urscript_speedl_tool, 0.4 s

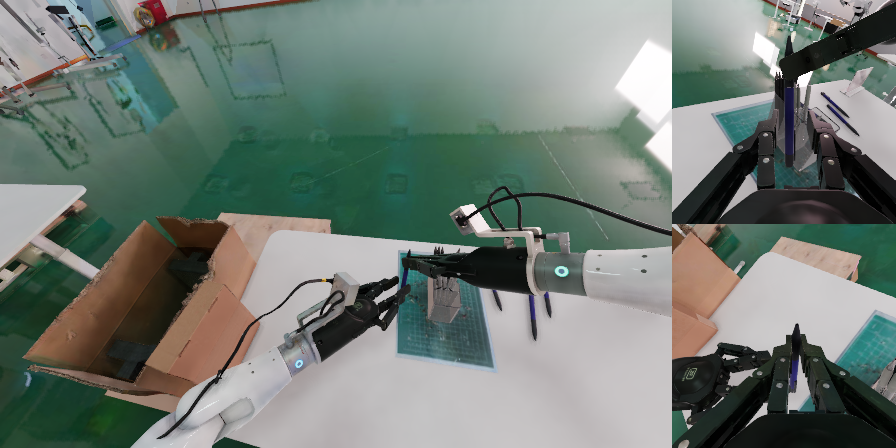R 101 504 309, -65 58 49, 76 43 49, 9. L 79 545 274, 80 19 56, 59 -29 -75, 30. Camera 707, -9 75 65, 99 12 0

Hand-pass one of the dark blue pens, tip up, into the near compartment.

speedl(in_tool([0.008, 0.025, -0.063, -0.10, 0.15, -0.26]), a=5) # right
rq_move(255) # right
speedl(in_tool([0.010, -0.003, -0.066, 0.02, 0.09, -0.04]), a=5) # left
rq_move(168) # left
